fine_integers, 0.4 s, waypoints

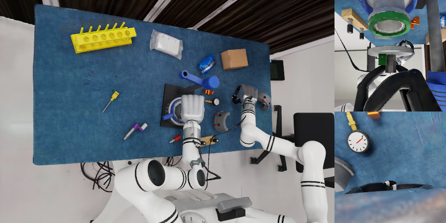R 485 -279 56, 1 6 -100, 92 -40 -2, 18, tips -9 99 115, -28 115 144, -26 72 85, -38 80 64, -56 81 57. L 409 15 194, -3 -87 -50, 100 -5 2, 19, tips 22 97 108, 48 121 135, 41 79 83, 54 82 67, 68 86 54. Camera 345 507 967, 6 -42 -91, -1 -91 42
48454,-27881,5575,-25860,-16934,-630,1806,-935,9920,11454,-2828,11495,14386,-2584,7159,8538,-3762,7994,6440,-5571,8101,5697,40946,1517,19366,16325,15298,-9247,1944,2163,9743,10822,4753,12062,13546,4059,7926,8304,5373,8198,6689,6802,8560,5417

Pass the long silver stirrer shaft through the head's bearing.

46988,-22210,13243,-23309,-16517,-3704,0,-935,9919,11456,-2825,11455,14372,-2584,7158,8537,-3761,7995,6438,-5571,8101,5697,40945,1517,19366,16340,15273,-9231,0,2173,9731,10850,4743,11978,13521,4059,7926,8304,5373,8198,6689,6803,8560,5418
